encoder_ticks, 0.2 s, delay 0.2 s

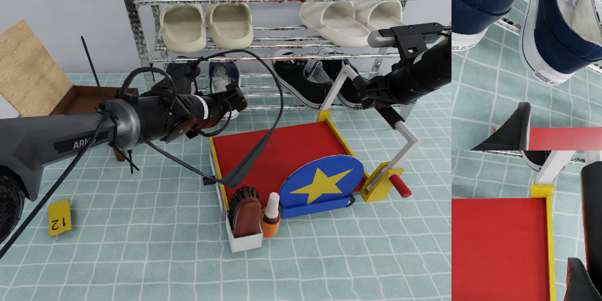R joints 5 98 -82 5 44 -8, 450 -240 205, 56 10 -82, 19 -98 1, 26. L joints -30 109 -76 32 6 -76, 488 54 157, 74 -35 -57, 4 -83 56, 91. Camera 6 48 538, 69 0 -72, -1 -100 -1
2100,3164,1113,2109,2550,1958,26,1703,3288,1179,2407,2120,1184,91

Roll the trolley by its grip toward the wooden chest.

2098,3166,1113,2107,2550,1958,26,1641,3383,988,2532,2360,1232,90
